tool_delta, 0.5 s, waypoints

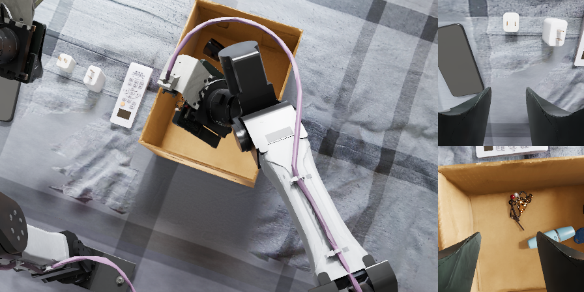R -35 826 217, -66 70 28, 40 1 92, 63. L -339 809 295, 14 93 35, 94 -1 -34, 40. Camera 965, 0 98 18, 100 0 0

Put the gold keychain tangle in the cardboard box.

R444494359452480569501 L500500500500500500501
